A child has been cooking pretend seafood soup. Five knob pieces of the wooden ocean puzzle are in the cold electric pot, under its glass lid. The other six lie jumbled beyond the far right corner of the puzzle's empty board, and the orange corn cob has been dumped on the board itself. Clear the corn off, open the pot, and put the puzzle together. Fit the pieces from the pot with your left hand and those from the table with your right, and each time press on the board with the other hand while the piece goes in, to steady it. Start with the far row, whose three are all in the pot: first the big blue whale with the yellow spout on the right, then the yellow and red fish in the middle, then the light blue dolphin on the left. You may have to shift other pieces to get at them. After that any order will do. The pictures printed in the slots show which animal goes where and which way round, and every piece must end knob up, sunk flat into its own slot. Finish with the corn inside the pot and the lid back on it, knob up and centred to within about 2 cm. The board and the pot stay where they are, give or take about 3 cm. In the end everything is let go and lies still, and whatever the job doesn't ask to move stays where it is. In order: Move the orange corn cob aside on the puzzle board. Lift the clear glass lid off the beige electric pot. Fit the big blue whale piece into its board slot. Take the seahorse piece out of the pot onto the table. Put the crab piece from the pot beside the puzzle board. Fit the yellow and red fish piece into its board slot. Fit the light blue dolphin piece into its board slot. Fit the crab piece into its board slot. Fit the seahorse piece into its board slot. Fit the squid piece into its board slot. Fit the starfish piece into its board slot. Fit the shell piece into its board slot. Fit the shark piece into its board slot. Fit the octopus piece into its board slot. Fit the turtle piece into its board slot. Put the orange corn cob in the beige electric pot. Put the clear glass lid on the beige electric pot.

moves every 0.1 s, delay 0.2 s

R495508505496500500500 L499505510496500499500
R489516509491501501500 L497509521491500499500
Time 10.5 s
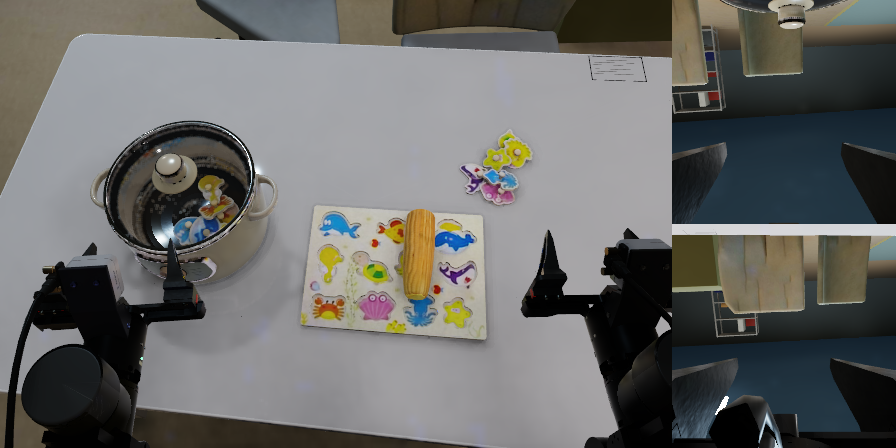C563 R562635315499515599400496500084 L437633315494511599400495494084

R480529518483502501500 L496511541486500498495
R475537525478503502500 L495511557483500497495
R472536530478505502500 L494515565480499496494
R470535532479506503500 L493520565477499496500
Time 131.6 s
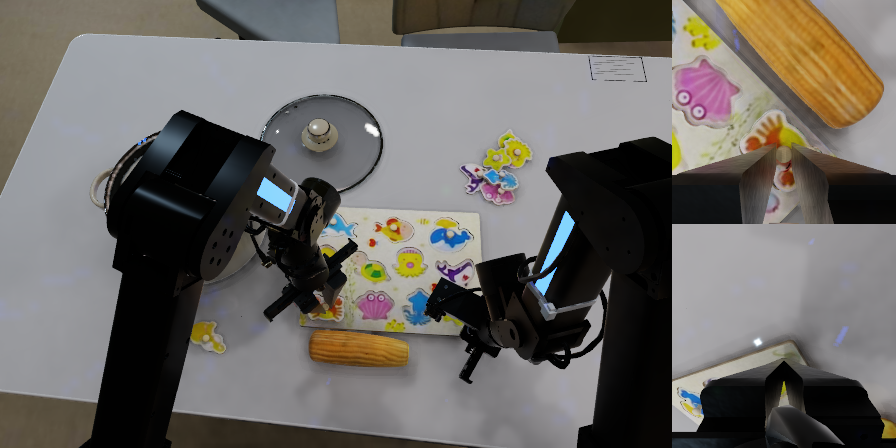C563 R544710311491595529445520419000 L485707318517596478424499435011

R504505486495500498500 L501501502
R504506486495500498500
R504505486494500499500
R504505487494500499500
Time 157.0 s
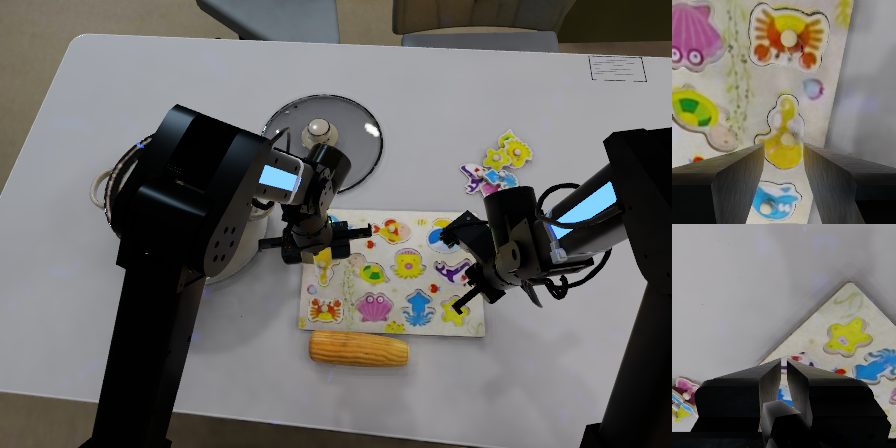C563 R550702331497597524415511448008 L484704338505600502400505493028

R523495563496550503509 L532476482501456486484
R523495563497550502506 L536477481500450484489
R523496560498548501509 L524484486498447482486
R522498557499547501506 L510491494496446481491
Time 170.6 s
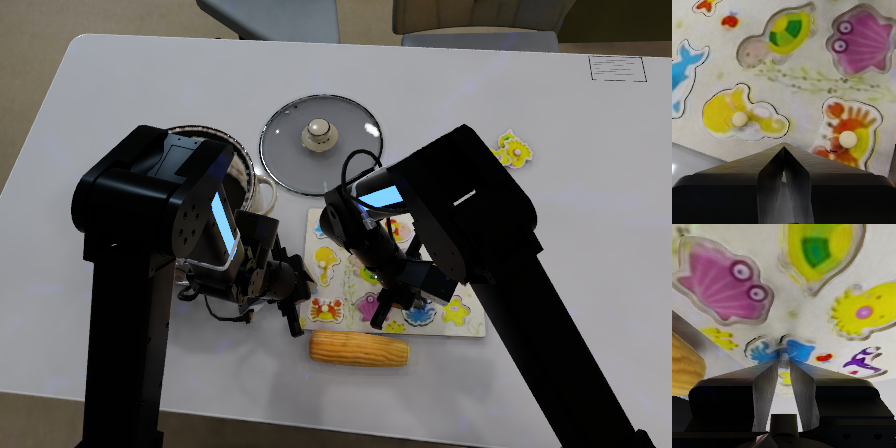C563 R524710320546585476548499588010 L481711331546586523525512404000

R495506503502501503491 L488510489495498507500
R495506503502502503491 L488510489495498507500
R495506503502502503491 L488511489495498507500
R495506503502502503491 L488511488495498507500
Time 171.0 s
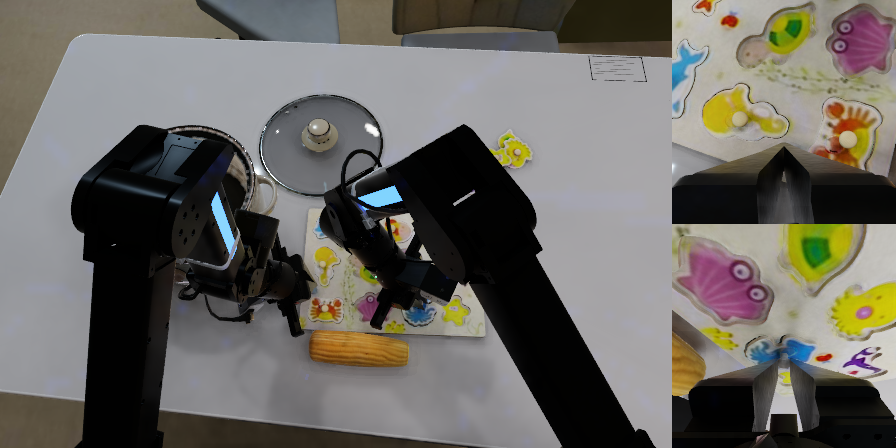C563 R524710320546585476548499588010 L481711331546586522525512404000

R495506503502501503491 L488510489495498507500
R495506503502501503491 L488510489495498507500
R497503502501501502491 L488511489495498507500
R499500501501500500491 L488511488495498507500
R497502501501501501491 L488510489495498507500
R495504501501502502491 L488510489496498507500
R494504499500502503491 L488511488495498507500
R494504497500502503491 L488511489495498507500
R493504496500501503491 L488510489495498507500
R493504496500501503491 L488510489495498507500
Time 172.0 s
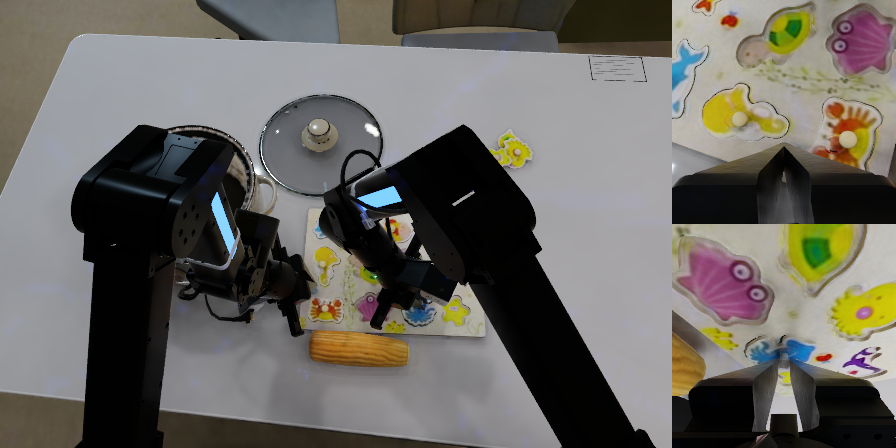C563 R524710320547585476548499588010 L481711331545586522525512404000

R493504495500502503491 L488511488495498506500
R492504494499502503491 L488511488496498506500
R491504493499502503491 L489510488496498506500
R491505492498502504491 L489510488495498507500
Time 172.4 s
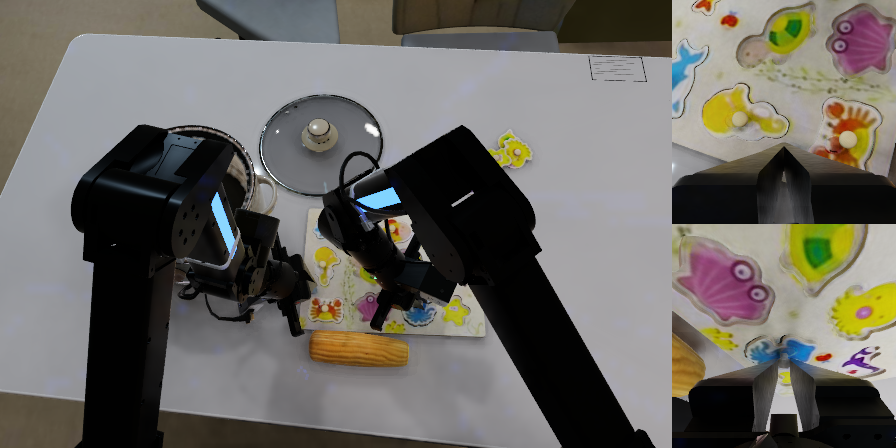C563 R524710320547585477547498588010 L481711331545586522525512404000

R491505492498502504491 L489511488495498507500
R491504491498503504491 L488511488495498507500
R491505490498503504491 L488510489495498507500
R490505490497503504491 L488510489495498507500
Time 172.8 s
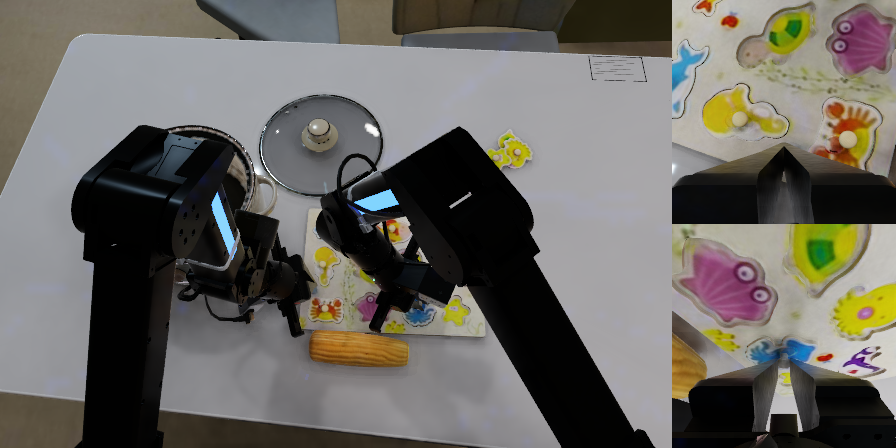C563 R524710319548585478547496588010 L481711331546586523525512404000

R492505493497503505491 L488511489495498507500
R493504497498502505491 L488511489495498507500
R494504500499502505491 L488511489495498507500
R495503502499502504491 L488511489495498507500
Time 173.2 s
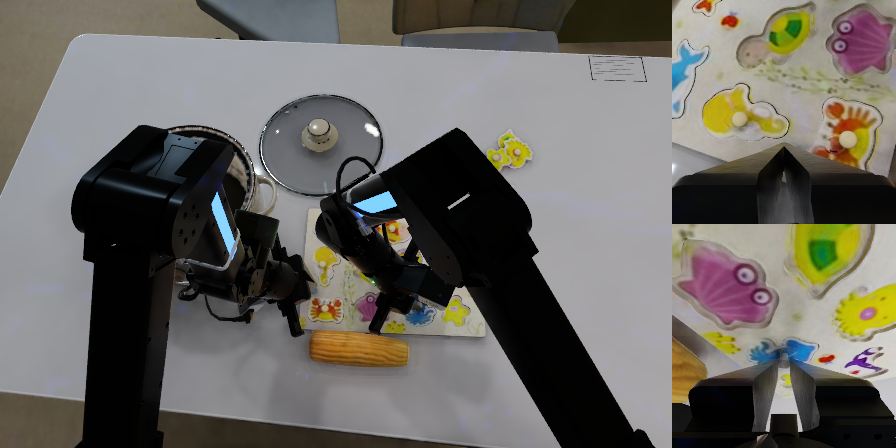C563 R524710319548585479547496588010 L481711331546586523525512404000

R497503504500503503491 L488510489495498507500
R498503506501502503491 L488510489495498507500
R497503506501502503491 L488511488495498507500
R497503505501502503491 L488511488495498507500
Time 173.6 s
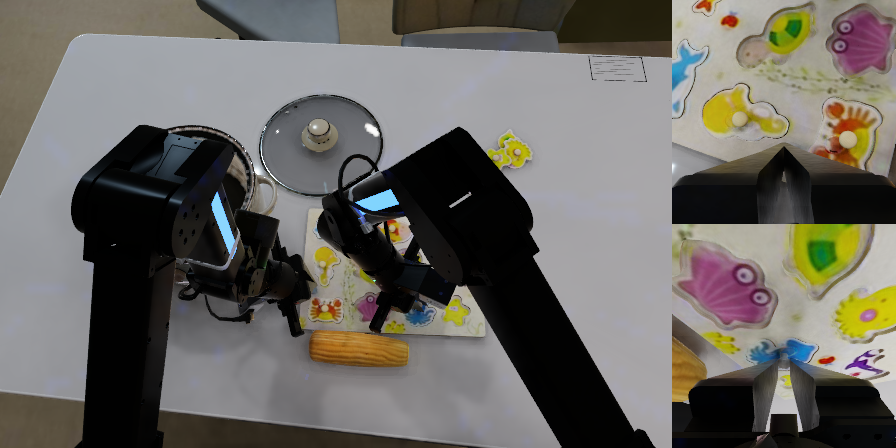C563 R524711319547585477548498588010 L481711331545586522525512404000

R497503504501501502491 L488510489495498507500
R497503504 L488510489495498507500
R497503504502501502491 L488511488495498507500
R497503504502501502491 L488511488495498507500
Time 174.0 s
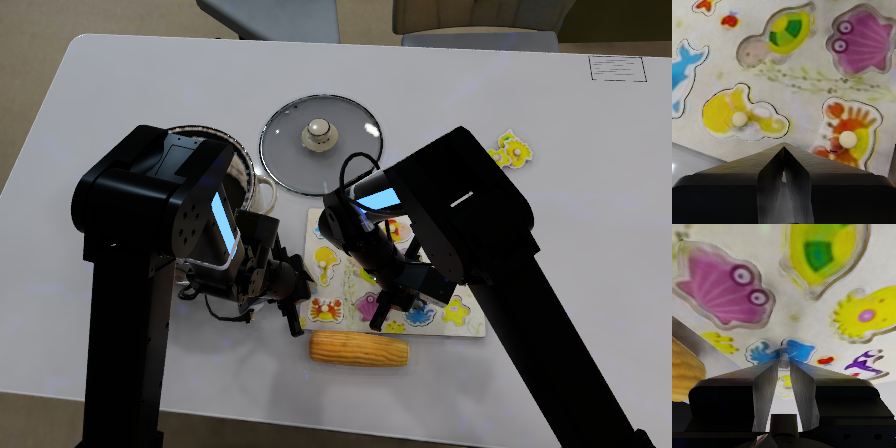C563 R524711319547585476548498588010 L481711331545586522525512404000

R497503504502501502491 L488510489495498507500
R497503504502501502491 L488510489495498507500
R498501502501501501514 L488511489495498507500
R500499500500500500508 L488511489495498507500
R500498500500500500510 L488511488496498507500
R498498499500501501505 L488511488496498506500
R498493498499501501507 L488510489495498507500
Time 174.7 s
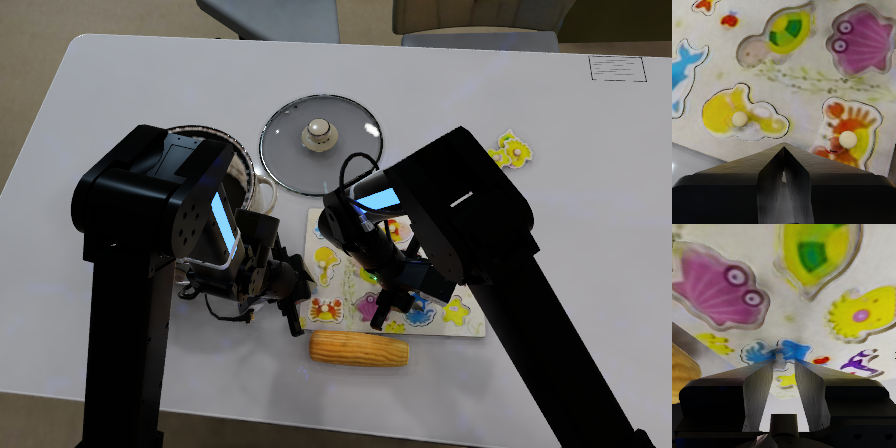C563 R524711320548585478547496588019 L481711331545586522525512404000

R497487497499501502505 L488510489495498507500
R498481497499501501505 L488511488495498507500
R499477498 L488511489495498507500
R503478500 L488510489495498507500
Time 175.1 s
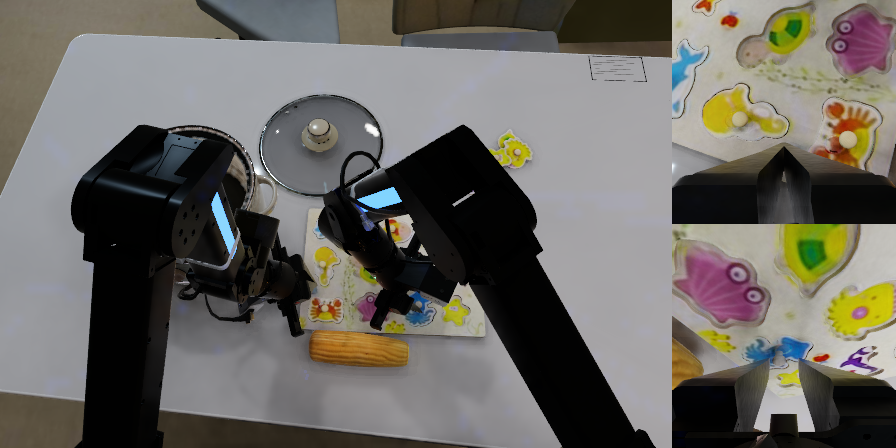C563 R524709321547586478547496588027 L481711331545586522525512404000

R506480502499502500500 L488511489495498507500
R516483521504505500500 L488511488495498507500
R525484538508507501500 L488510488495498507500
R533488552512508501500 L488510489495498507500
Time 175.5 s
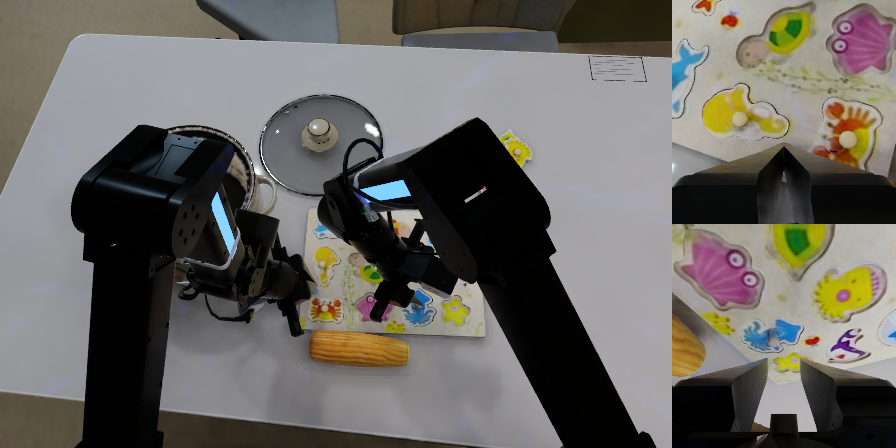C563 R525703324545587480550495587029 L481711331545586522525512404000

R535490559514509502500 L488511489495498507500
R533492560514509503500 L488511488495498507500
R533493560514509503500 L488510488495498507500
R534495558513508503500 L488510489496498506500
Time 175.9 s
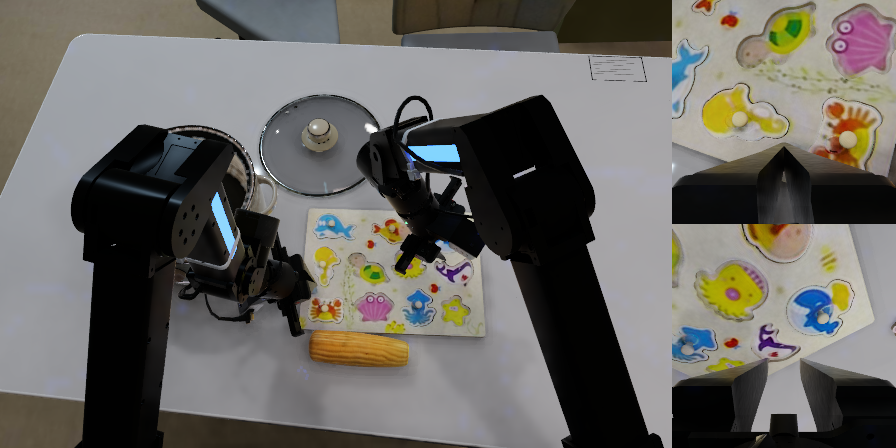C563 R537701343541590488560483578029 L481711331545586522525512404000

R534496558513508503500 L488511489495498507500
R534495558513509504500 L489510488495498507500
R533495557512509505500 L489511488495498507500
R531497554511509505500 L488511489495498507500
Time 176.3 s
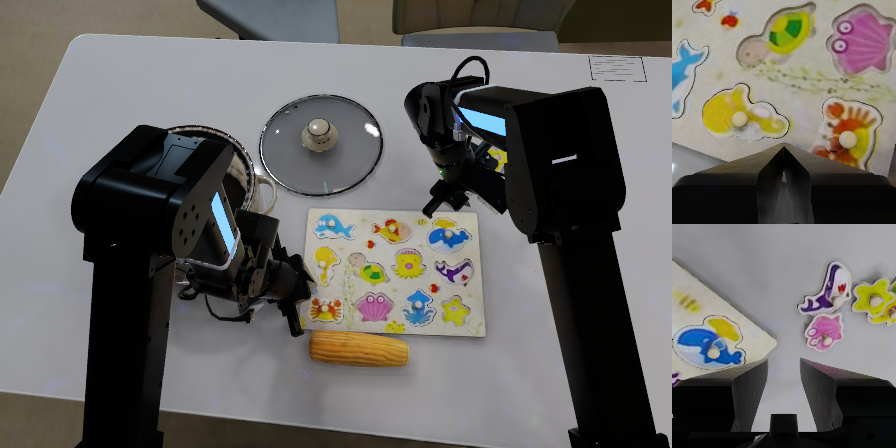C563 R552700369536593503571471564029 L481711331545586522525512404000

R528500548510508506500 L487510489496498507500
R517509529505505504500 L488510489495498507500
R509516514502502503500 L488511489495498507500
R500517503 L488511488495498507500
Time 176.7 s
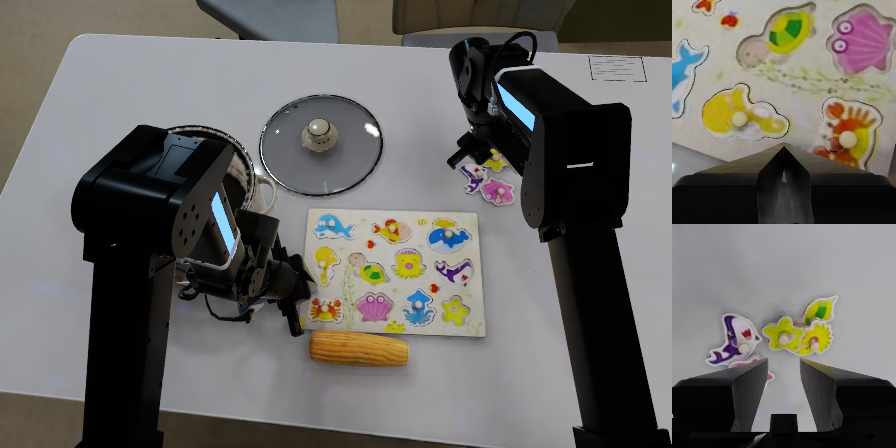C563 R563701389532594514580465550029 L481711331545586522525512404000

R498513501 L488510489496498506500
R499504502 L488510489495498506500
R499499502 L489511488495498507500
R499497502 L489511488495498507500
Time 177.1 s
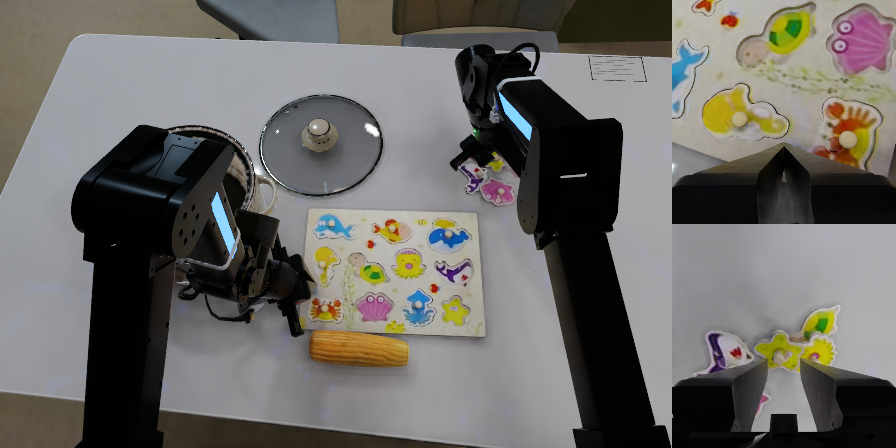C563 R563707389531594513580467550029 L481711331545586523525512404000

R499497501 L488510489495498507500
L488511489495498507500
L488511488495498507500
L488510489495498507500
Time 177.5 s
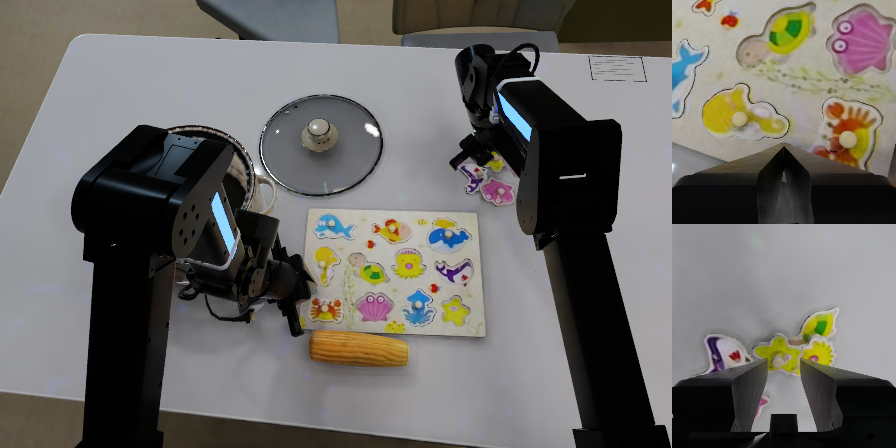C563 R563707390531594514580466550029 L481711331545586522525512404000

L488510489495498506500
L488511488495498507500
L489511488495498506500
L489510488495498506500
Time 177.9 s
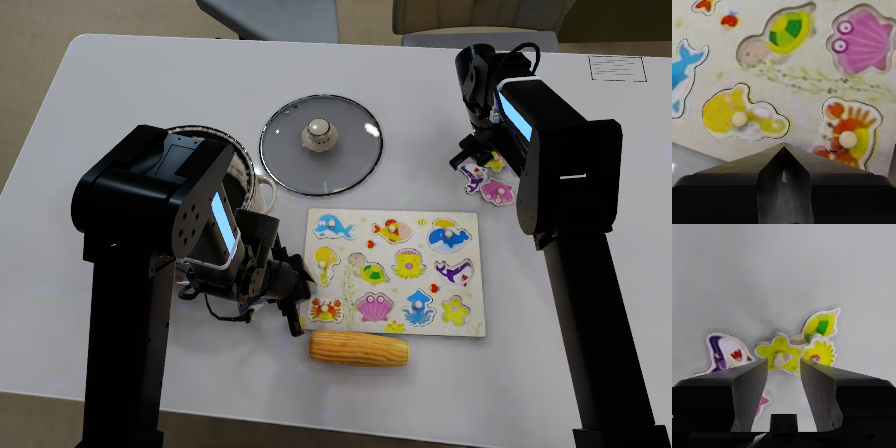C563 R563707390530594513580467550029 L481711331545586522525512404000

R501502501504495504500 L489510488495498507500
R501505502509490508500 L489511488495498507500
R502503508511490508500 L488511488495498507500
R500502512510493505500 L488510489496498507500
R497503508506495503500 L488510489496498507500
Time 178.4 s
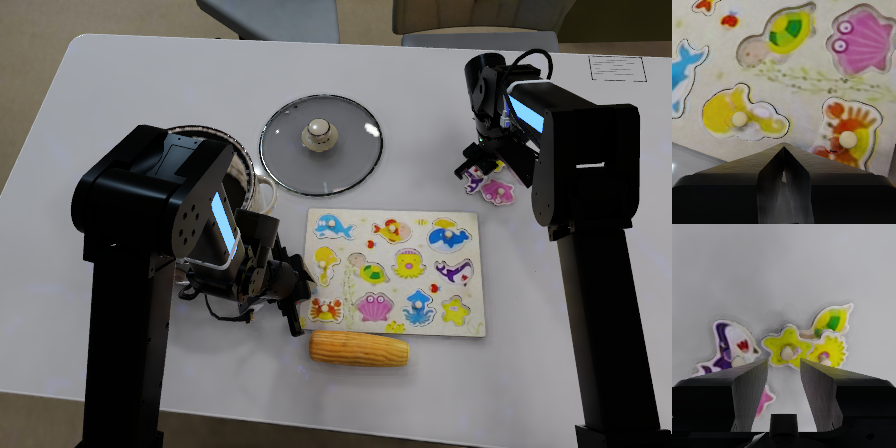C563 R564709388522595520578471555029 L481711331545586522525512404000

R497504504503497502500 L488511489495498507500
R499505503 L488511489495498506500
R500506503 L488510488495498506500
R500506501 L489510488495498506500
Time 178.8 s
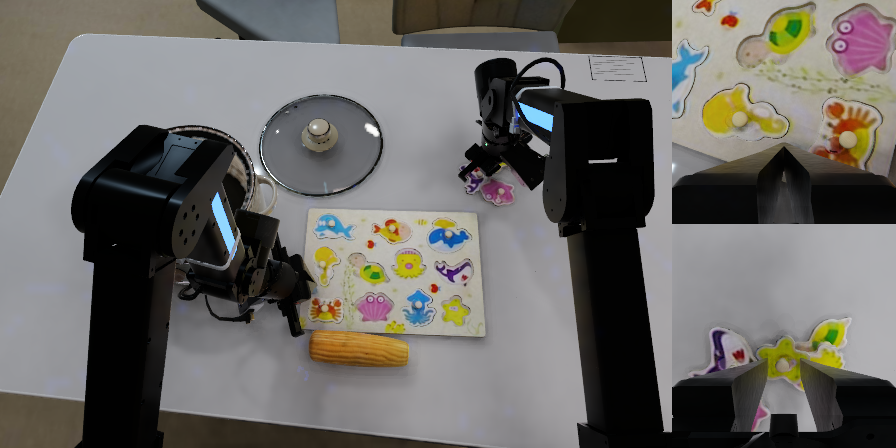C563 R563710390518595525576470557029 L481711331545586522525512404000

R500508500 L489510488495498506500
R500510500 L489511488495498506500
R500500500 L489511488495498506500
R500500500 L489510488495498506500
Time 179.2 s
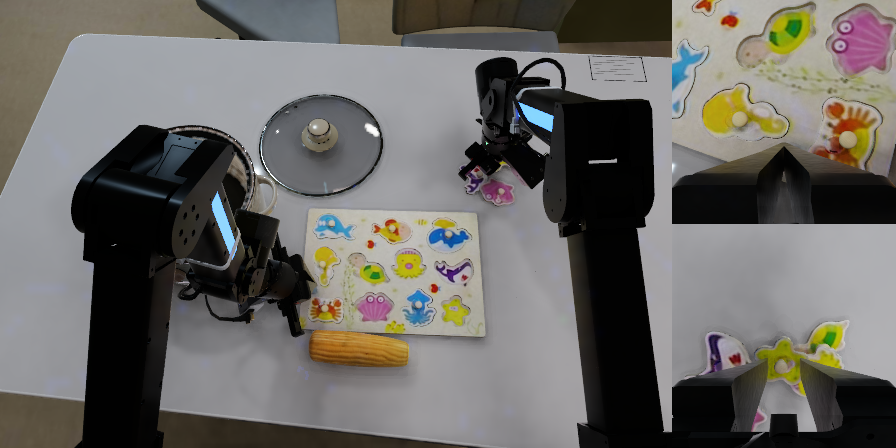C563 R563710391518595527576469557029 L481711331545586523525512404000

L489510488495498506500
L489510488495499506500
R500501499500500500485 L489510488495499506500
R500500499500500500485 L489511488495498506500
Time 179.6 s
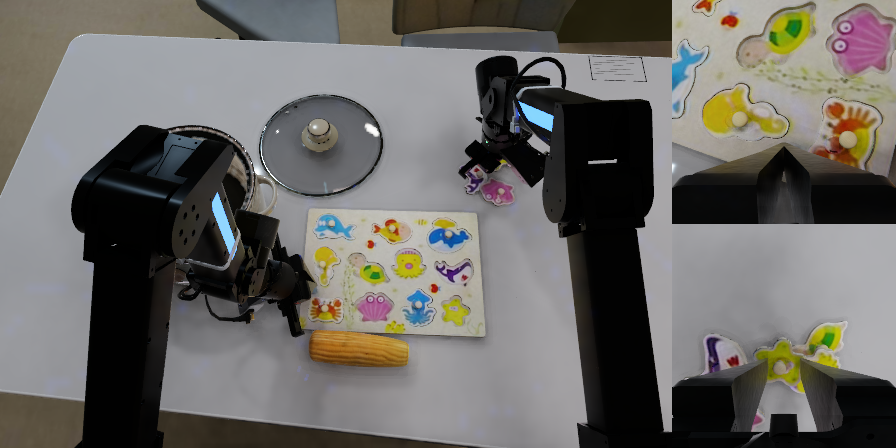C563 R563710391518595527576469557029 L481711331545586523525512404000

R500500500500500500478 L489511488495498507500
R500499500500500500485 L489510488495498506500
R500499501501500500491 L489510488495498506500
R500499501501500500491 L489510488495498507500
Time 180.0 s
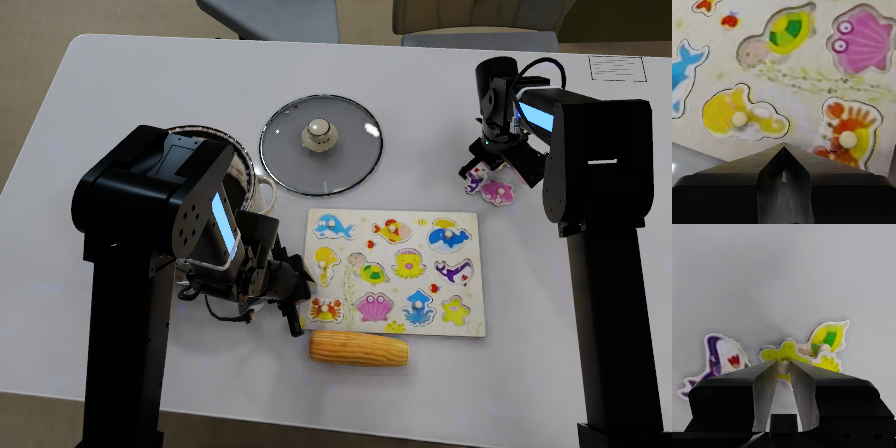C563 R563710391518595526576470557010 L481711331545586523525512404000

R500499500500500500491 L489511488495498507500
R500495500 L488511488495498507500
R500491500 L488510489495498507500
R500482501 L488511489495498507500
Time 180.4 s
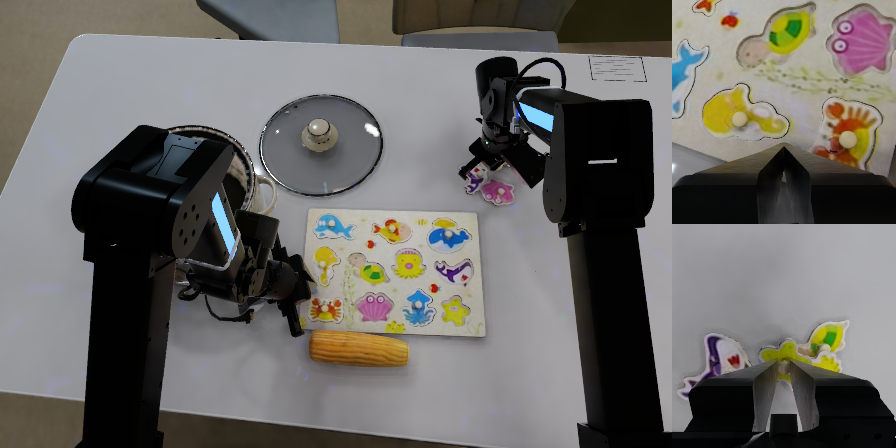C563 R563710391518595526576470557010 L481711331545586523525512404000

R500476502 L488511488495498507500
R500474500 L488510489495498507500
R499474499 L488511489495498506500
R499484499 L488511489495498506500
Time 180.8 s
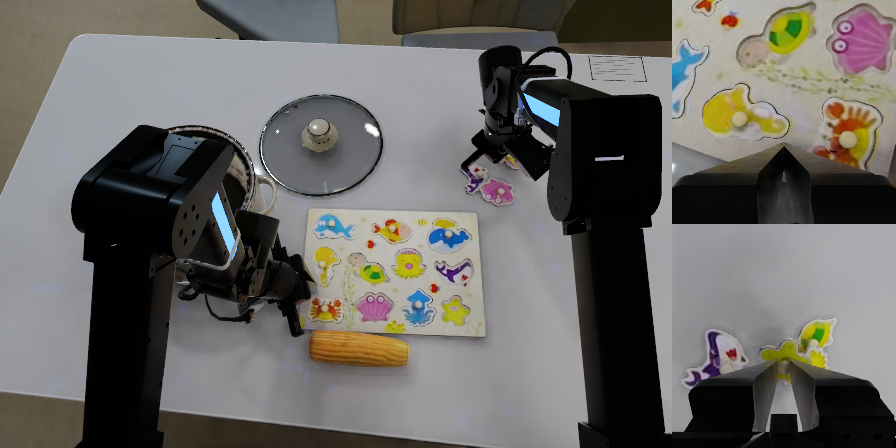C563 R564703391518595527576469557010 L481711331545586523525512404000

R498493500 L489510488495498506500
R498498500 L489510488495498507500
R498498501 L489511488495498507500
R498498501 L488511488495498507500
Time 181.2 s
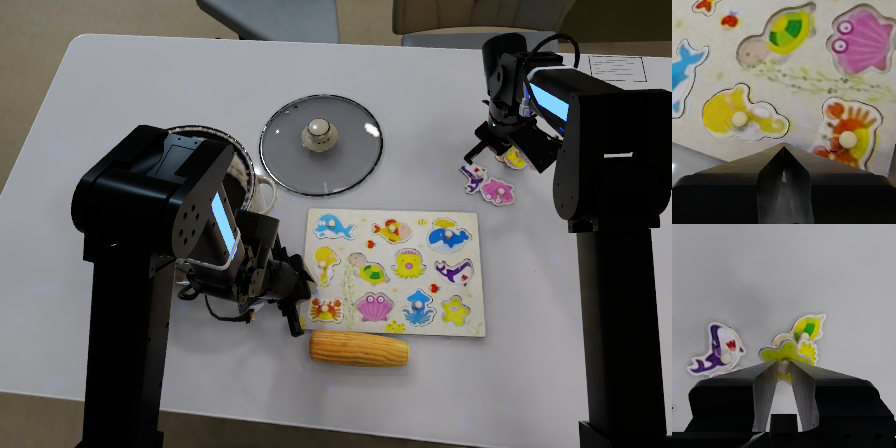C563 R564699391518595526576470557010 L481711331545586523525512404000

R499498501 L488510489495498507500
R499498501 L488510489495498507500
R500498501 L488511489495498507500
L488511488495498507500
L488510488495498506500
L488510489495498506500
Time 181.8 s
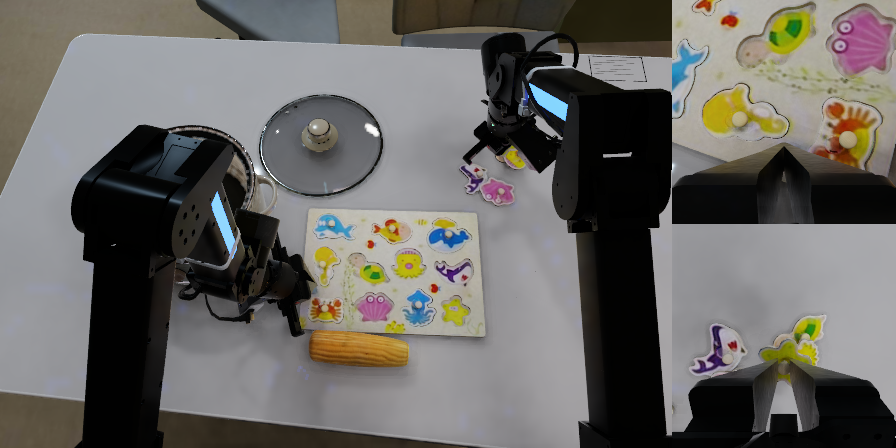C563 R563699391518595526576470557010 L481711331545586522525512404000

L489510488495498506500
L489511488495498507500
R498497494499496499491 L489511488495498506500
R495494487498492498491 L488511488495498507500
R487496467494479495491 L489510488495498507500
R480499451491467494491 L489510488495498506500
R474503440490459493491 L488511489495498507500
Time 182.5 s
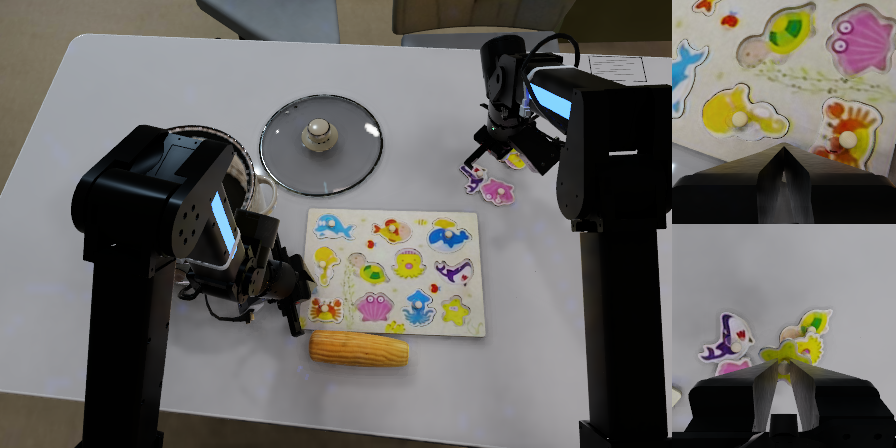C563 R561697384517595525569470566010 L481711331545586522525512404000

R473505438490455493491 L488510489495498507500
R472505438491453494491 L488510488495498507500
R472505438491453495491 L488511488495498506500
R472505437491453496491 L488511488495498506500
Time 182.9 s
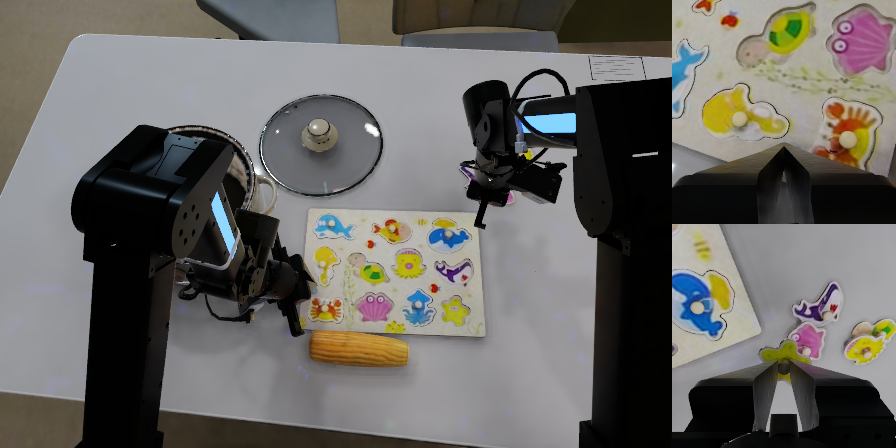C563 R552698358514598517522480596010 L481711331545586522525512404000

R472505436491453497491 L489510488495498506500
R473506437492454498491 L489510488495498507500
R473506438492454498491 L489510488495499506500
R479511453495464499491 L488511488495498507500
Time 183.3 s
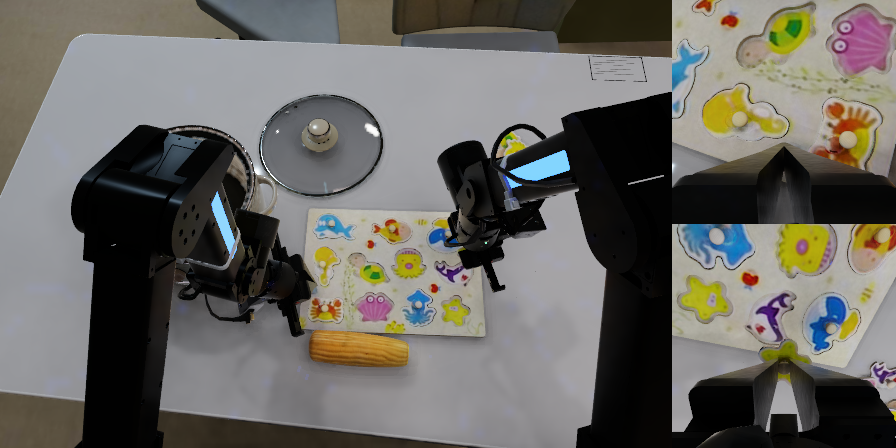C563 R541700332509599511464493593010 L481711331545586522525512404000

R484516468497474500491 L489511488495498507500
R493517487500487501491 L489510488495498507500
R496515497500495501491 L488510489495498507500
R499508502 L488511489495498507500
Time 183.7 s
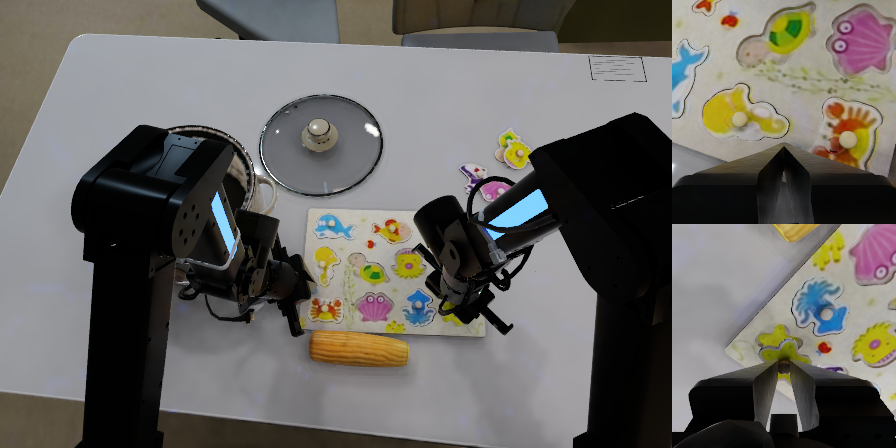C563 R535704318507599507434499575010 L481711331545586522525512404000

R500503502 L488511488495498507500
L488511489495498507500
L488511489495498506500
L488510488495498506500
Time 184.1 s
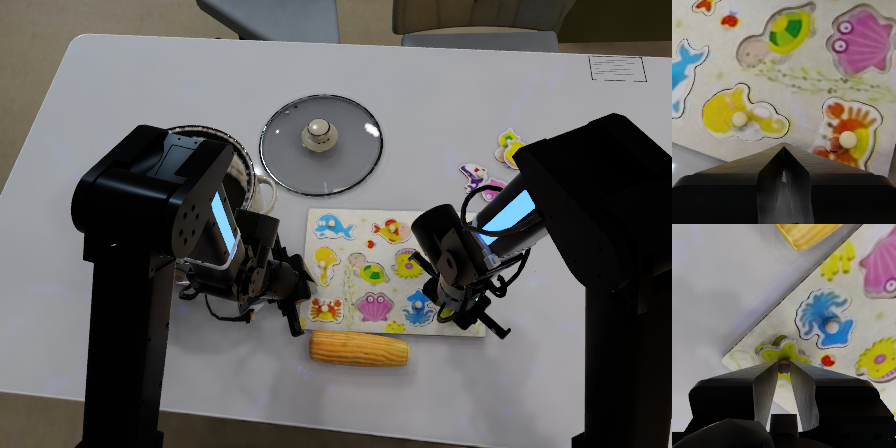C563 R535707317506600508433499574010 L481711331545586522525512404000

L489510488495498506500
L489511488495498506500
L489511488495498507500
L489510488495499507500
R501504500501496498491 L489510488495498507500
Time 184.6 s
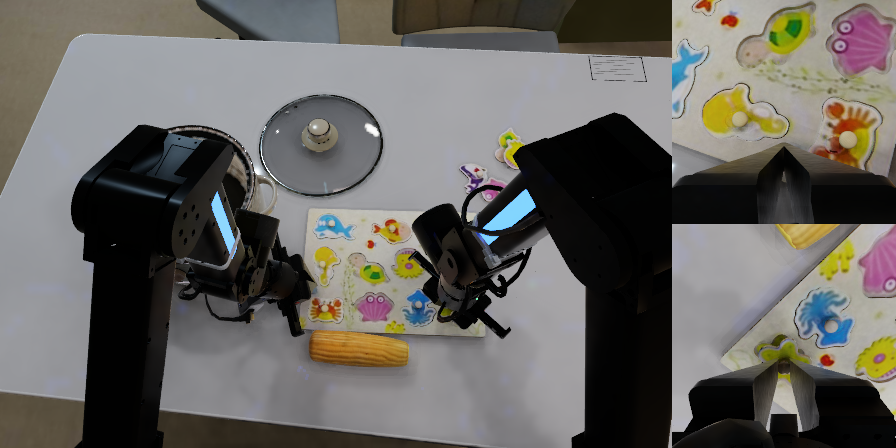C563 R535707317506600508432498574010 L481711331545586522525512404000

R503507500502493495491 L488511488495498507500
R504507500502495496491 L488511489495498506500
R504505501501498497491 L488511489496498507500
R503503501 L489510488496498506500
R504504501 L488510489495498506500
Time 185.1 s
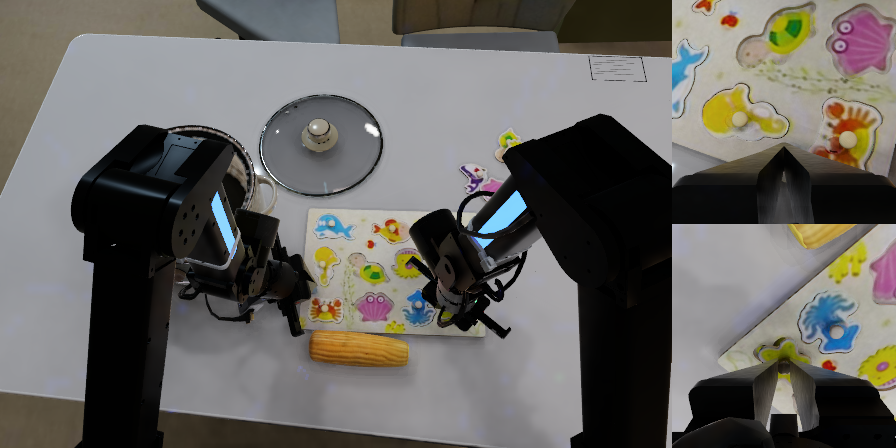C563 R535709317508599509428499570010 L481711331545586522525512404000

R505505499 L488511489495498507500
R506505496499500498491 L489511488495498507500
R506505493 L489510488495498507500
R506505493 L488510489495498507500
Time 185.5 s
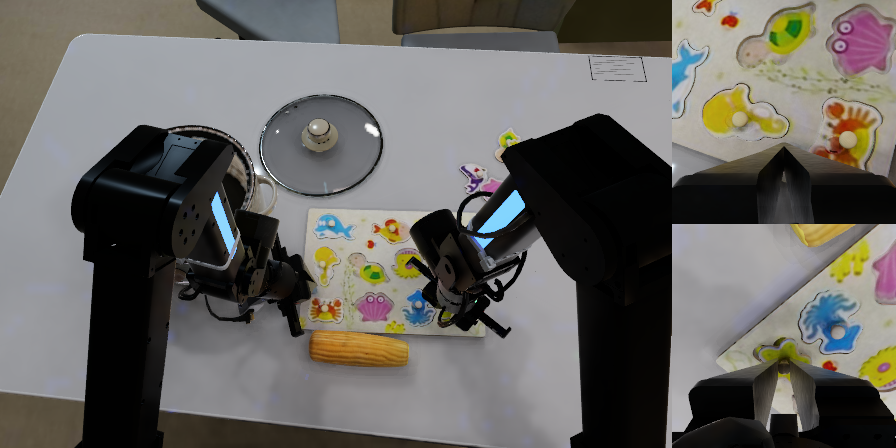C563 R535710318508599510428499569010 L481711331546586523525512404000

R505504494 L487511489495498507500
R505504494498500498491 L488511489495498507500
R505504493498500498491 L488510488495498507500
R505504494498500498491 L488511488495498507500
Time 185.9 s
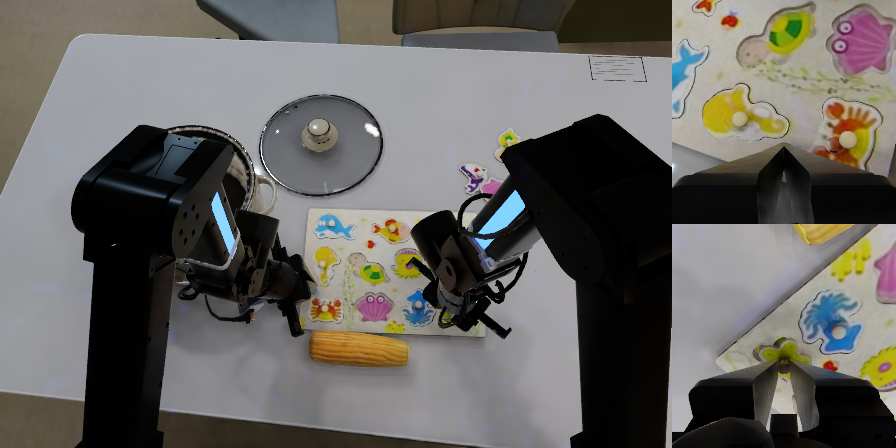C563 R536710318508599510428499569010 L481711331545586522525512404000

R505504494498500498491 L488511489495498507500
R505504493498500498491 L488510489495498507500
R505503494498500498491 L488510488495498507500
R502502497499500499491 L488511488495498507500
R500501500500500500491 L488511489495498507500
R502502497499498499491 L488511489495498507500
R505503492497497498491 L488510488495498507500
R506504491497498498491 L488510488495498507500
R508504490497499498491 L488511489495498507500
R508504490497500498491 L488511489495498507500
R509504490497500498491 L488510489496498507500
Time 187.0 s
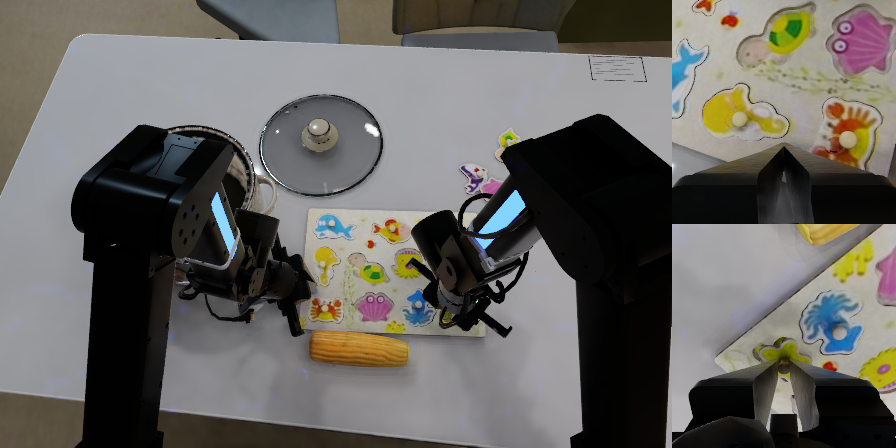C563 R536710318507599510427498568010 L481711331545586522525512404000

R510504489497500497491 L488510489496498507500
R510504488497500497491 L488511489495498507500
R511504488496500496491 L488511489495498507500
R512504488496500496491 L488510488495498507500
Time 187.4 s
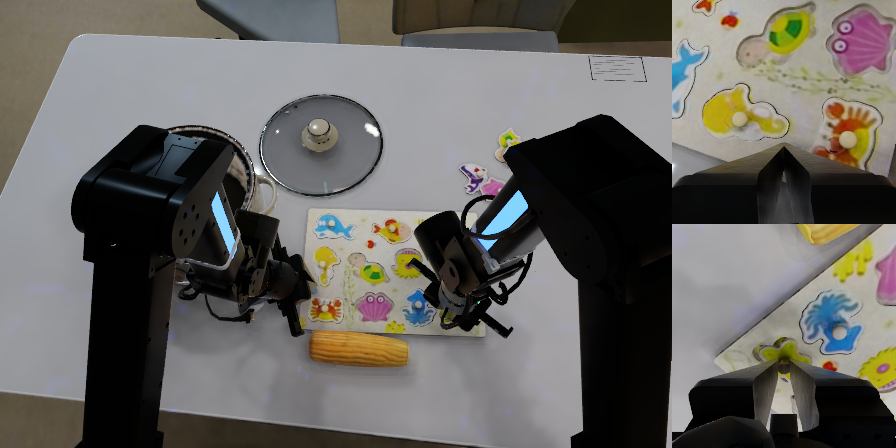C563 R536710318506599511426497568010 L481711331545586522525512404000

R513505487496500496491 L488510489495498506500
R513505486496500496491 L488511489495498506500
R514505486496500495491 L489511488495498506500
R514505486495500495491 L489510488495498506500
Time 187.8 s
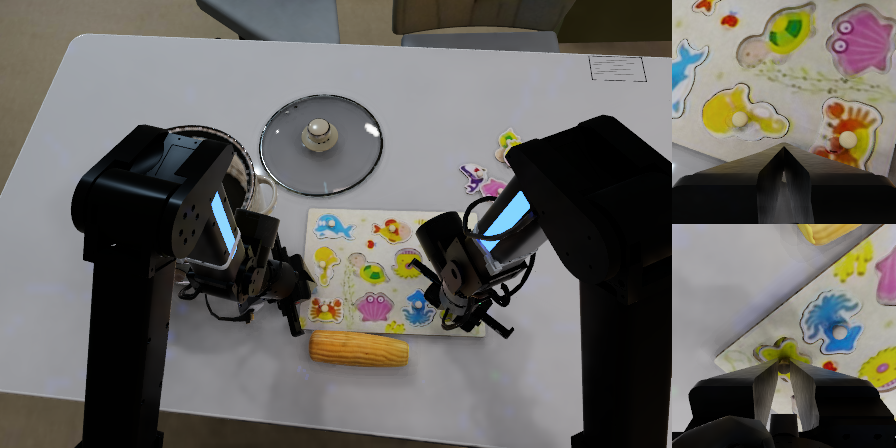C563 R536710318505599512426496567010 L481711331545586522525512404000

R512505488496500495491 L489510488496499507500
R509504490497500495491 L489511488495499507500
R507504492497500496491 L489511488495498507500
R506504494498501496491 L488511488495498507500
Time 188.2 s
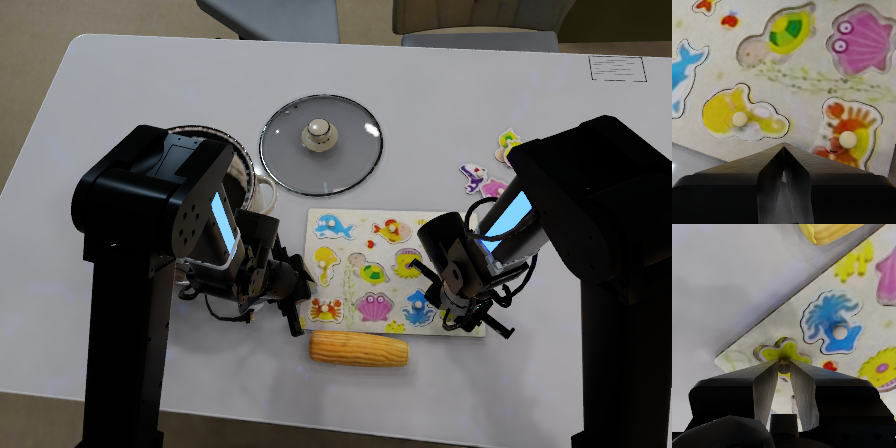C563 R536710318505599512426495567010 L481711331545586522525512404000

R504504496498501497491 L488510489496498506500
R502504498499500497491 L488510489495498507500
R503504497 L488511488495498507500
R503504496 L488511488495498507500
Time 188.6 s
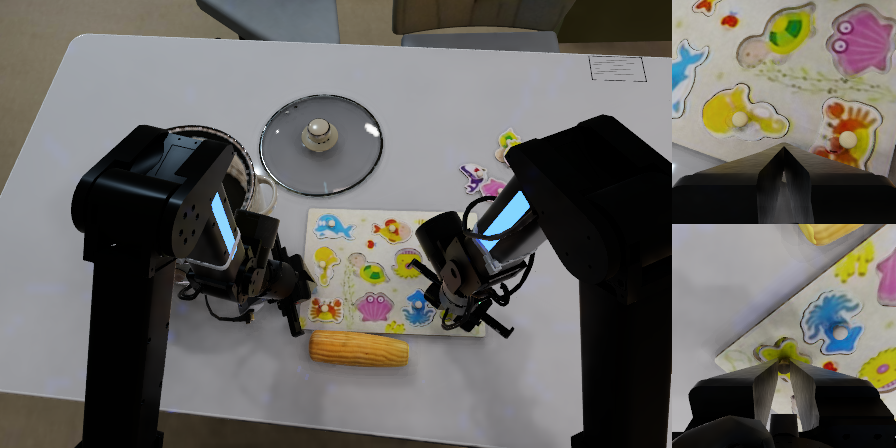C563 R536710318506599511426497567010 L481711331545586523525512404000

R503504497 L488511488495498507500
R503504497 L488510489495498507500
R503504497 L488510489495498507500
R503504496 L488511488495498507500
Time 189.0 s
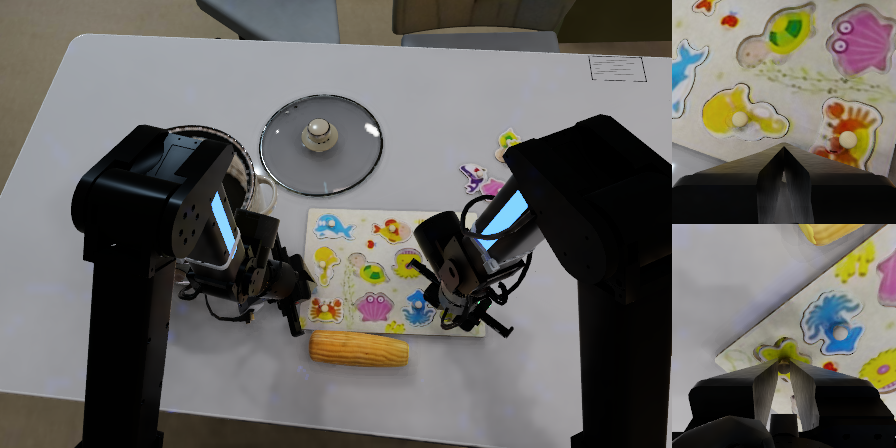C563 R536710318507599511426498567010 L481711331545586522525512404000

R503504497 L488511488495498506500
R503504497 L488511489495498507500
R503504497 L489510488495498506500
R502503498 L489510488495498507500
R500501500500500500491 L489510488495498506500
R502502496499500499491 L488511489495498507500
R504503492497501499491 L488510489496498507500
R506504491497501498491 L488510488495498507500
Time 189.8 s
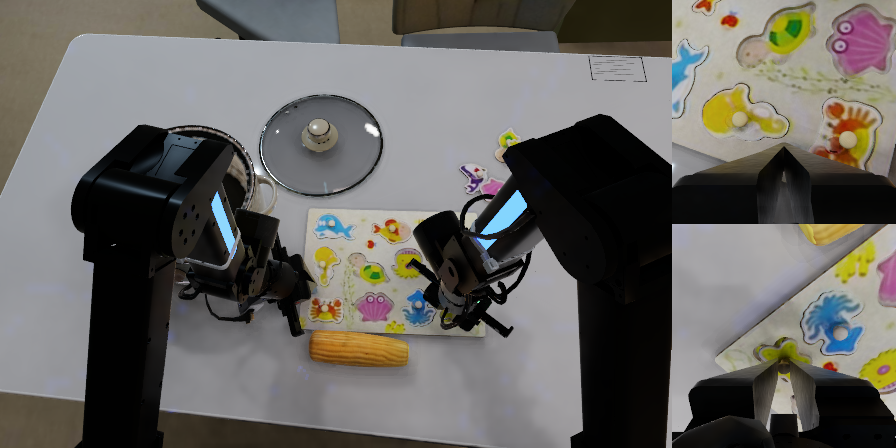C563 R536710318507599511426498567010 L481711331545586522525512404000

R508504489497501498491 L488511489495498507500
R509504490497501498491 L488511488495498506500
R510504489497500498491 L488510488495498506500
R510504488497500498491 L489510488495498506500
R511505487496500497491 L489511488495499506500
